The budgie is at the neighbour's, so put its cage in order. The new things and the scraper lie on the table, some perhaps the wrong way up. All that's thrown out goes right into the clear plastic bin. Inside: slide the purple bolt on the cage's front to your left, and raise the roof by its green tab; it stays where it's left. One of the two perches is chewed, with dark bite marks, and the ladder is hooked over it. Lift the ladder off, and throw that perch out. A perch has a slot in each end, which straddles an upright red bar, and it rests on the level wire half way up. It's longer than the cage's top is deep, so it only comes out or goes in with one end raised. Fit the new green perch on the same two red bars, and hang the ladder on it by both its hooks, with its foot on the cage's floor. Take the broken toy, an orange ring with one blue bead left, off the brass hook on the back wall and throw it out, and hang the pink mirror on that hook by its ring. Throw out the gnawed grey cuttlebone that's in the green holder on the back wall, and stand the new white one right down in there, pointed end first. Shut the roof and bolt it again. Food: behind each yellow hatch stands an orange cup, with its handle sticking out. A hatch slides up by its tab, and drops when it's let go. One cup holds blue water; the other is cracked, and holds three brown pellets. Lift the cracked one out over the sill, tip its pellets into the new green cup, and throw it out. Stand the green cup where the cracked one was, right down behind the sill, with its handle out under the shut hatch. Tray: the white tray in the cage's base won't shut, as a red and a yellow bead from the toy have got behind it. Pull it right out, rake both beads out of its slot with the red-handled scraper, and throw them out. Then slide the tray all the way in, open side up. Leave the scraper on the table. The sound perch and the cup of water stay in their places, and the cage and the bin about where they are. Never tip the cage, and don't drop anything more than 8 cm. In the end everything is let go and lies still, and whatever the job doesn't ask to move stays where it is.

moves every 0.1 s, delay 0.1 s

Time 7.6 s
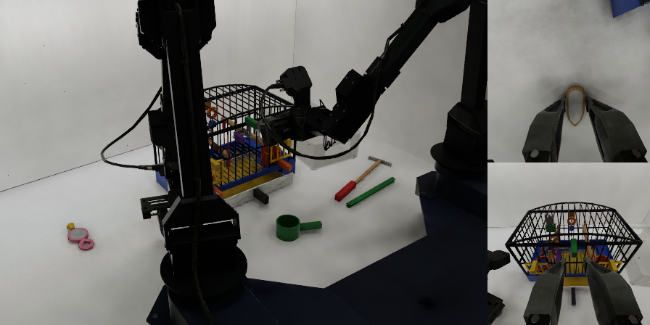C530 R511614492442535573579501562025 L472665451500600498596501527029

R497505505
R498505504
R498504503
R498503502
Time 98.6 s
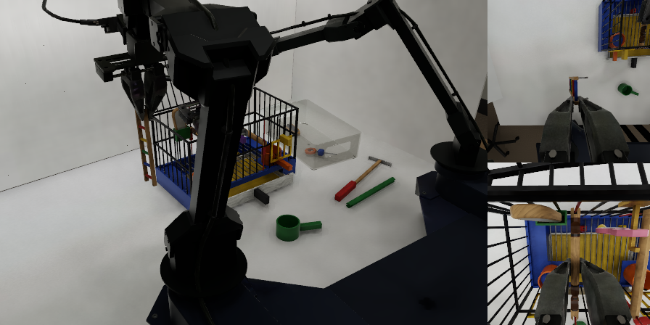C530 R477638519484597517580503560011 L462591448492599512584500555006

R500476497515499513490
R501473498517499514490
R501477498515498511490
R501481497512498509490
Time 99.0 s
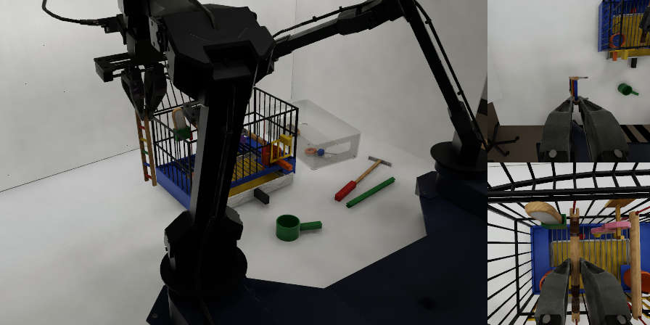C530 R477633518472590532580504560011 L462591448492599512584500555006

R501483496510498507490
R501484496509498507490
R502484496509498507490
R501483496509498507490
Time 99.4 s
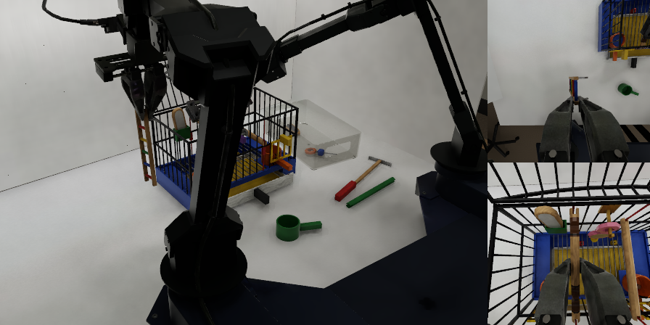C530 R478629518464583543580504560011 L462591448492599512584500555006

R501487495509498506490
R502492494509498504490
R502494495506498502490
R502495495503497501490
